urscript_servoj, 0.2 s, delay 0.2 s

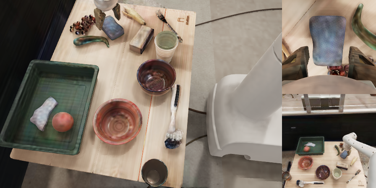R joints -14 61 47 58 -42 76 -106, 653 -226 36, 0 0 -100, 72 70 0, 85. Camera 423 479 760, 6 -46 -89, -99 -12 0
servoj([-0.2483, 1.0674, 0.8229, 1.0175, -0.7364, 1.3223, -1.8475])
rq_move(115)

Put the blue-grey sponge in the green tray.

servoj([-0.2464, 1.0944, 0.8172, 1.0152, -0.7482, 1.3027, -1.8464])
rq_move(172)
